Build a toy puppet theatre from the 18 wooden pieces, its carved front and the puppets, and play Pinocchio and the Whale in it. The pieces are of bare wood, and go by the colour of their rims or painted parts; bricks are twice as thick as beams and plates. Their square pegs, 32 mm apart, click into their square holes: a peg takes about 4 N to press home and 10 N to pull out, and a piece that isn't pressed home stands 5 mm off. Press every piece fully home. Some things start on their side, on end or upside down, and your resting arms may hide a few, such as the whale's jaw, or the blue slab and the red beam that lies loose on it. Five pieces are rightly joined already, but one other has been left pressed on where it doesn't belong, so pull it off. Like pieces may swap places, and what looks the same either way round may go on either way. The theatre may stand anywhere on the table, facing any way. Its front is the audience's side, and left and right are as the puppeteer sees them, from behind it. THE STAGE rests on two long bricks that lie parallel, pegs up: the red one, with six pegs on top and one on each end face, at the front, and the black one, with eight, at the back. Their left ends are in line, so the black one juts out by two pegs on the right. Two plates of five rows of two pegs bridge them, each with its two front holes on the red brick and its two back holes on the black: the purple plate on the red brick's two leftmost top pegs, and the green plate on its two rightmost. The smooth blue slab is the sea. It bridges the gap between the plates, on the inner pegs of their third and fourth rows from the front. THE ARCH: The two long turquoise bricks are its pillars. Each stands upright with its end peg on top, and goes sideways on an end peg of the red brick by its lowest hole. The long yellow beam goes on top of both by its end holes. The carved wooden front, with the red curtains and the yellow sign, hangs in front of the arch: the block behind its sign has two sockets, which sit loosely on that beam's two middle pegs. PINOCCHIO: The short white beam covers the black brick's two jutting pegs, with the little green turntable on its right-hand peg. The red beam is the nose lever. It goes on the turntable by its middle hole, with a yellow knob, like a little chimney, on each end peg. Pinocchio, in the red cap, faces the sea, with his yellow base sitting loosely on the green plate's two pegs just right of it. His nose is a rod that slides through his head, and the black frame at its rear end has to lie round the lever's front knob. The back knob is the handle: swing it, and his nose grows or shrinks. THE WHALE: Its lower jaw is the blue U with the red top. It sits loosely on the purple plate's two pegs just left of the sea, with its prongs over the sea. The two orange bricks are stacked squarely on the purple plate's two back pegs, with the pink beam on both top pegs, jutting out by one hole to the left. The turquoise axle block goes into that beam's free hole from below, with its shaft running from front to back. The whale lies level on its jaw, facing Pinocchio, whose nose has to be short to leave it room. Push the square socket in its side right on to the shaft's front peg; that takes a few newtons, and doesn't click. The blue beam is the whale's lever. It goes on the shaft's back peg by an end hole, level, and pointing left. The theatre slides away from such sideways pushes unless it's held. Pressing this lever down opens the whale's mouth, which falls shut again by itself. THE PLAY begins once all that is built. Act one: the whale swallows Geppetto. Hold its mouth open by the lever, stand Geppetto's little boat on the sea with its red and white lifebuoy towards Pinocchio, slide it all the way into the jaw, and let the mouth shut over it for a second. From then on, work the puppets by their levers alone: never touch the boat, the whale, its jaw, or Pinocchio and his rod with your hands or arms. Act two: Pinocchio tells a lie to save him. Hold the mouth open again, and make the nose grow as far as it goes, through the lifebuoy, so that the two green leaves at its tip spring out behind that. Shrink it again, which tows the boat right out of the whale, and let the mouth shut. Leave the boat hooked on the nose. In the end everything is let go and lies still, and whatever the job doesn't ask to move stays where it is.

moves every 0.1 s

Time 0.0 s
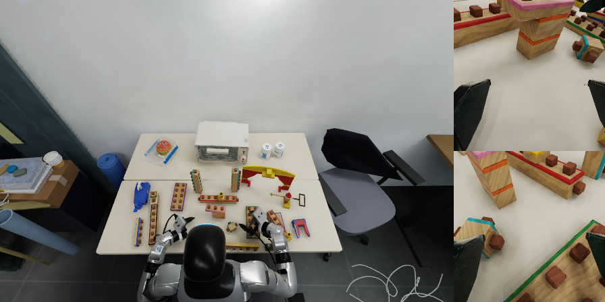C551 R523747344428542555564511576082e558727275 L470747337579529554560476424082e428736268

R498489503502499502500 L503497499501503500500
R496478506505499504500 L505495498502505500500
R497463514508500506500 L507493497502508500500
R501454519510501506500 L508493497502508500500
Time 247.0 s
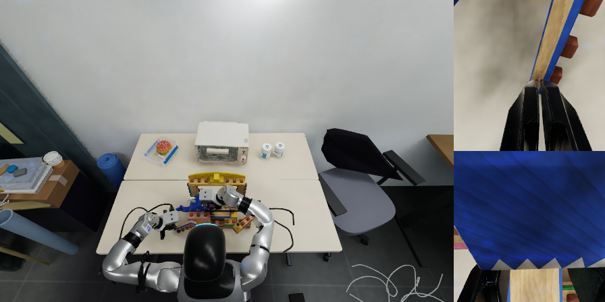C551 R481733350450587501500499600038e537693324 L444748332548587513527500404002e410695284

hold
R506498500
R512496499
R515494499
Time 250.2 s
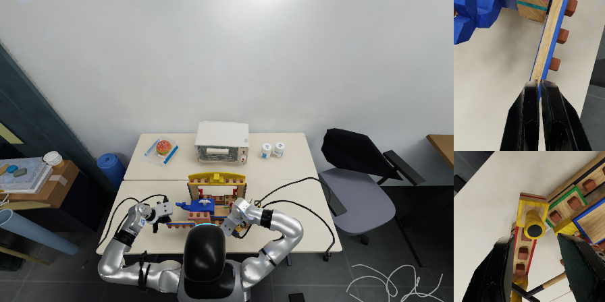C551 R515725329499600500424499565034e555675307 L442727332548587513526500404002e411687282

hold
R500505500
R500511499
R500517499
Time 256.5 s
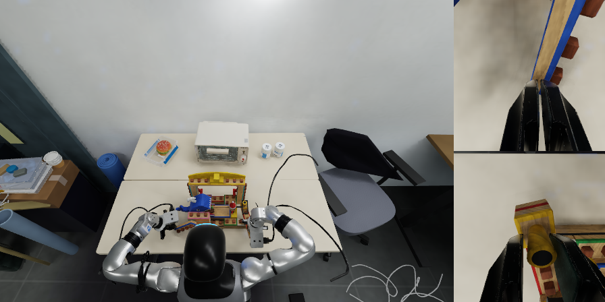C551 R532734324498600499400498497021e563677296 L444748333548587513527500404002e410695284

R515501504500486499500
R513501505500488499500
R511501505500490500500
R509501504500490500500
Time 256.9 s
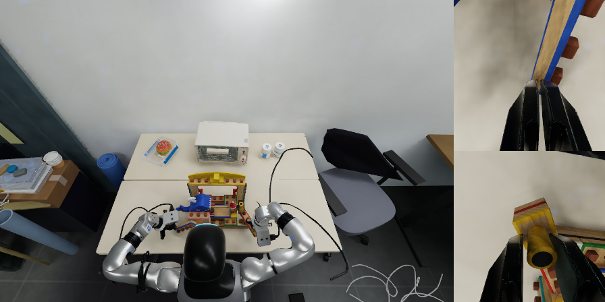C551 R536734326499600500402499482021e563678297 L444748333548587514527500404002e410695284

R509500504500490499500
R506500503500494499500
R504500501
R502501500
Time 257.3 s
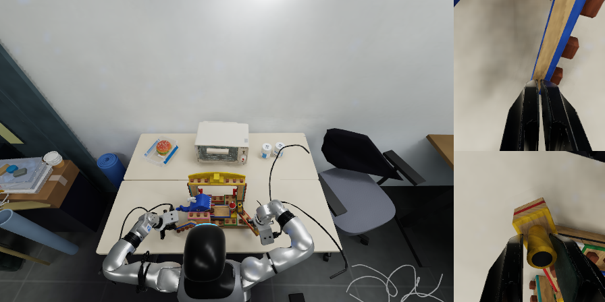C551 R537734327499600500403499476021e563678297 L444748333548587514527500404002e410695284

hold
hold
R499501498499503500500
R496500497500505500500
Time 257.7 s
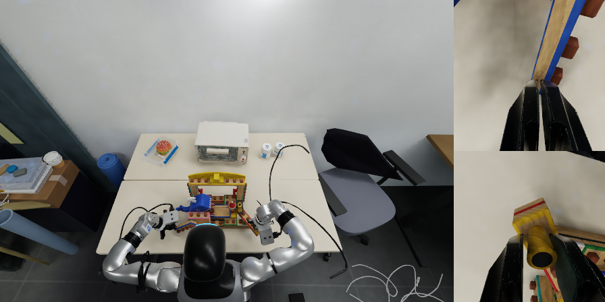C551 R537734326499600500403499477021e563678297 L444748333548587514527500404002e410695284

R494500495499507500500
R493500495499508501500
R492500495499510501500
R491500494499511501500
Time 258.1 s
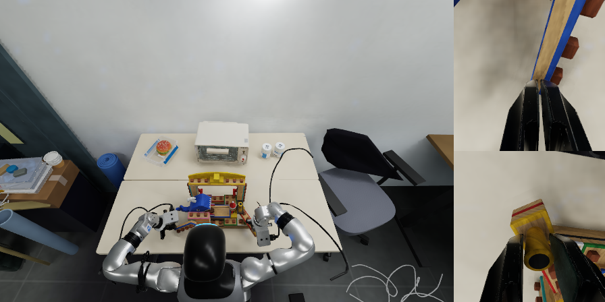C551 R535734325500600500401500486021e563678296 L444748333548587514527500404002e410695284

R489500494499512501500
R488500494499513501500
R487500495500514501500
R487500495500514501500
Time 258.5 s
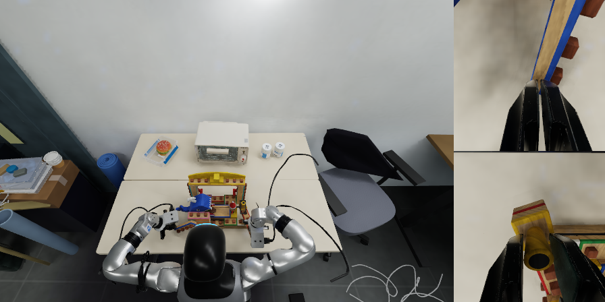C551 R532734324500600500400500501021e564677296 L444748333548587514527500404002e410695284

R487500497499514501500
R487501497499514501500
R487501498499513501500
R487500499499513500500
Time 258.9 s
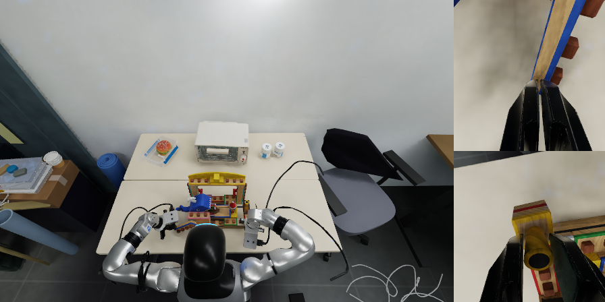C551 R528734323499600500401499517021e563677297 L444748333548587514527500404002e410695284

R487500500499513500500
R487500501500514500500
R487500501500514501500
R487500502500514501500
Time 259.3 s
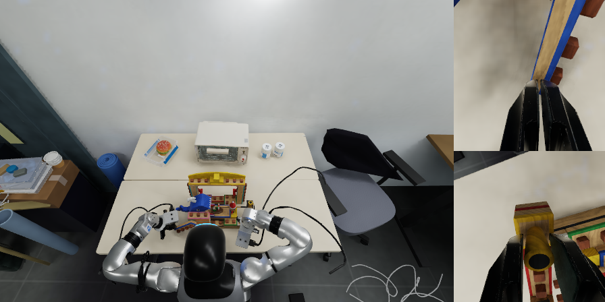C551 R524734323500600500406500533021e561676300 L444748333548587514527500404002e410695284

R487500504500513501500
R488499505500513501500
R489499506500513501500
R490499506500513501500
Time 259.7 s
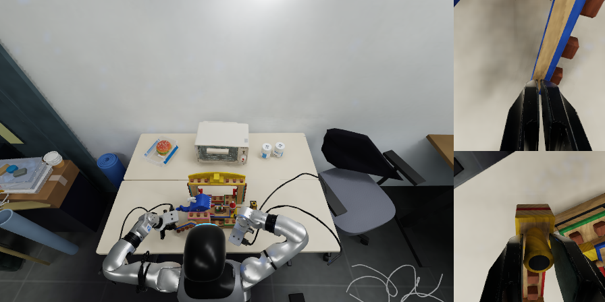C551 R520734325499600499411500546021e559676304 L444748333548587514527500404002e410695284

R491499506501511500500
R493499506501509500500
R494499506501508501500
R494498506501508501500
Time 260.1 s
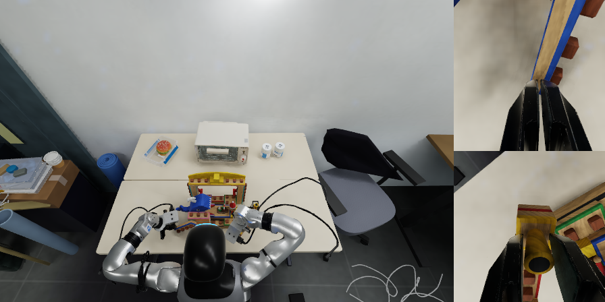C551 R517734326499600499417500556021e557675306 L444748333548587514527500404002e410695284

R495498505501506501500
R497498503501503500500
R498499502
R498499502
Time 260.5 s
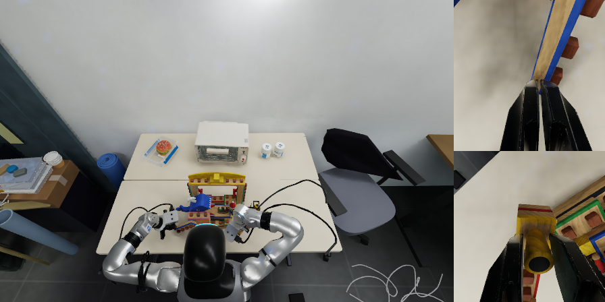C551 R516734327500600499419500559021e556675307 L444748333548587514527500404002e410695284

R499499502
R499498502
R499499501
hold
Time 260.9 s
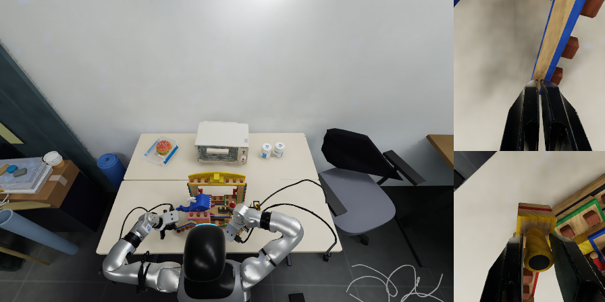C551 R516734327499600500419499559021e556675307 L444748333548587514527500404002e410695284

hold
hold
R500500500500500500513 L497494500
R500500500500500500513 L494489500
R500493500500500500508 L493484500
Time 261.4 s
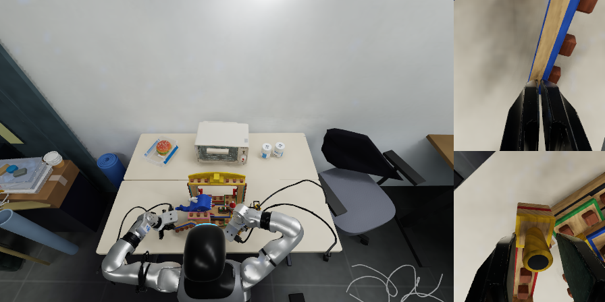C551 R516734327499600501419499559033e556675307 L442746332547587513527500404002e410693284

R500485500 L495482501
R501480500 L495481502
R501479499 L496481502
R501479499 L497480502
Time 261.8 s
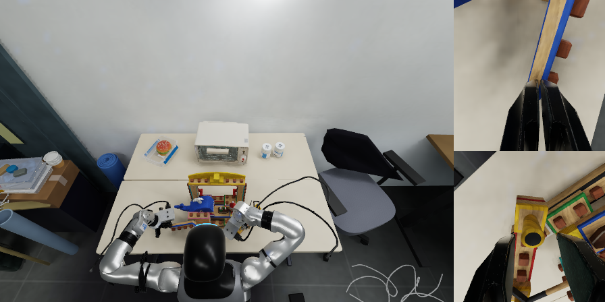C551 R516727327499600502419498559033e556673305 L440740332547587513526500403002e410690282

R501479499 L498480501
R514485497499501500536 L500482501
R527491495499501500536 L500485501
R537495494499500500522 L501487501
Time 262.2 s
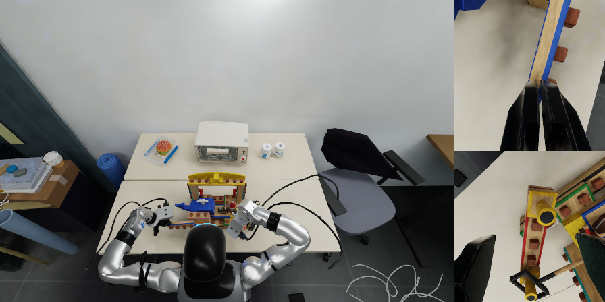C551 R521722326498600501420498560067e560673300 L440734332547587513526500403002e411687282

R539497494499499499505 L500487501
R534498494 L501488501
R527499495 L501488501
R516500497 L502487501
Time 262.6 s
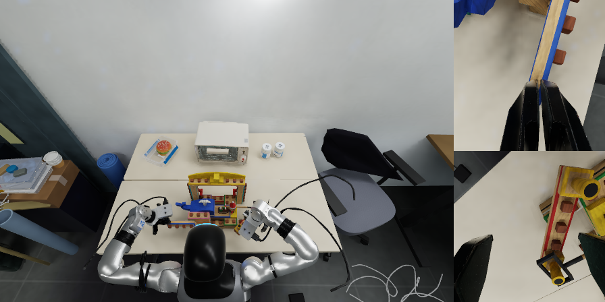C551 R532720325498600502420497559069e564675291 L441730332547587513526500403002e411686281

R508501498 L504486501
R503502499 L497484498500499499540
R503502499 L489483496500499500540
R503502499 L479479494500499499540
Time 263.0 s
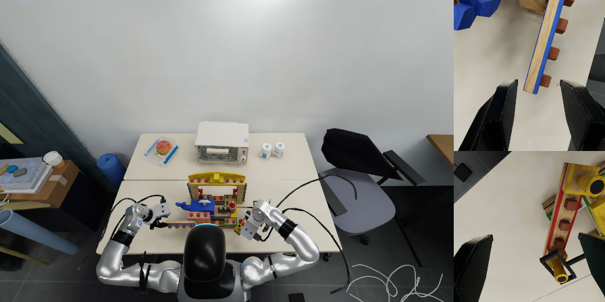C551 R533720325498600501419498559069e565675290 L438725331546588513527501404041e412683280

R503502499 L476477494500500498524
R502502499 L477481494500500498512
L481486495
L489492497
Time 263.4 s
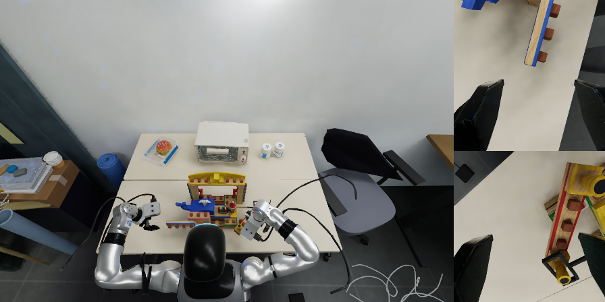C551 R533720325499600500419499559069e565675290 L431718329547587513526501403059e414678277

L494496499
L498499500
L499499501
hold
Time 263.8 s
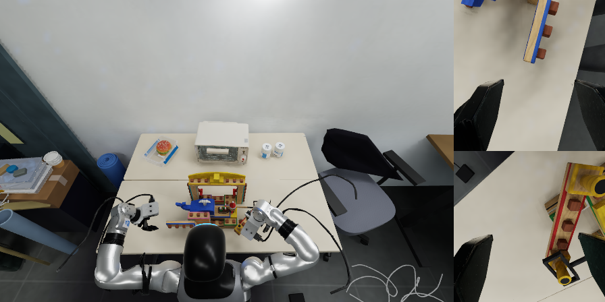C551 R533720324499600500419499559069e565675290 L431718328547587513526500403059e414678276

L499498501
hold
hold
hold
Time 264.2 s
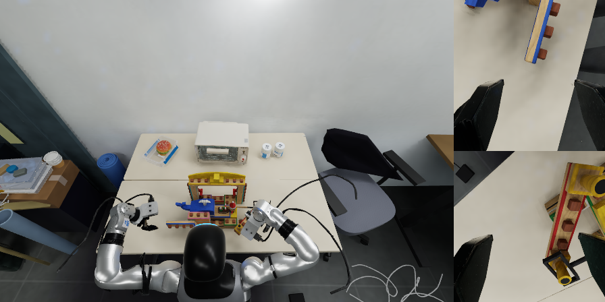C551 R533720324499600500420499559069e565675290 L430718329548587513526500404059e414678276

hold
hold
hold
hold
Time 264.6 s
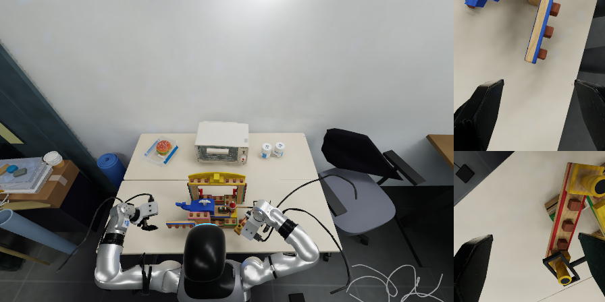C551 R533720324499600500420499559069e565675290 L430718329548587513527500404059e414678276

hold
hold
hold
hold
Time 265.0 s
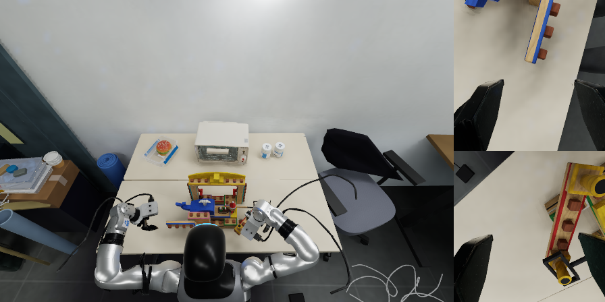C551 R533720324499600500420499559069e565675290 L430718329548587513526500404059e414678276

hold
hold
hold
hold
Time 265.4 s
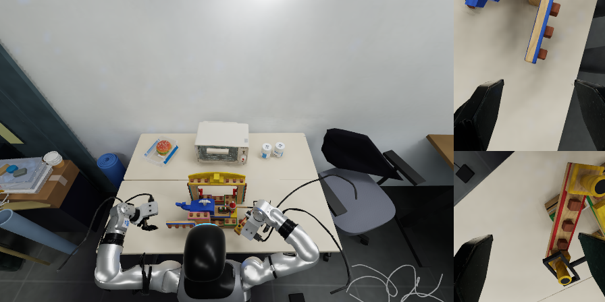C551 R533720324499600500420499559069e565675290 L430718329548587513526500404059e414678276

done
